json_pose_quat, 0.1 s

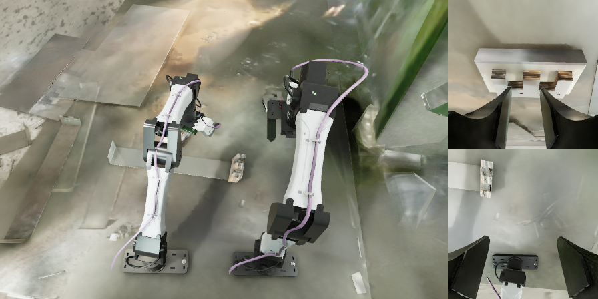R 279 -211 302, 46 2 -89, 0 -100 -2, 87. L 500 134 60, 4 2 -100, -90 44 -3, 37. Camera -192 -24 925, 56 -1 -83, 2 -100 2
{"right": {"position": [0.279, -0.211, 0.302], "rotation": [0.009, -0.972, 0.002, -0.237], "gripper": 0.087}, "left": {"position": [0.500, 0.134, 0.060], "rotation": [0.023, -0.530, 0.847, -0.001], "gripper": 0.037}}

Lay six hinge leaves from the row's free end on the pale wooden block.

{"left": {"position": [0.498, 0.134, 0.098], "rotation": [0.046, -0.530, 0.846, -0.023]}}
